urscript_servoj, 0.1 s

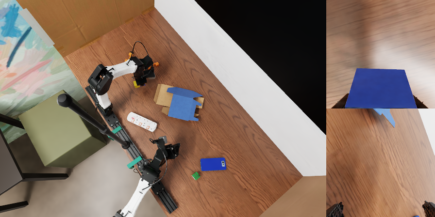R joints 24 19 18 -30 11 -53, 213 -190 152, 84 16 -52, 53 -40 74, 61. L joints 7 98 65 -56 2 25, 300 282 79, 3 -2 -100, -32 -95 1, 36. Camera 56 -272 1349, 19 24 -95, 81 -59 1
servoj([0.4176, 0.3289, 0.3109, -0.5299, 0.1887, -0.9239]) # right
rq_move(92) # right
servoj([0.1171, 1.7078, 1.1405, -0.9756, 0.0365, 0.4427]) # left
rq_move(159) # left

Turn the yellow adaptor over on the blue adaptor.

servoj([0.1955, 0.4249, 0.4041, -0.6131, 0.0429, -0.8613]) # right
rq_move(90) # right
servoj([0.1543, 1.7810, 1.0703, -0.8838, 0.0128, 0.6616]) # left
rq_move(255) # left
